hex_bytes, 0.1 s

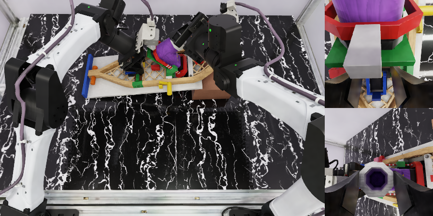R 60 526 485, -35 34 87, 70 71 0, 53. L -57 639 481, 72 70 -1, -3 1 -100, 43. Camera 724, 1 89 45, 100 -1 0

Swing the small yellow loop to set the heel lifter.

80080080080080080087B7FC7FC8028008008007C9
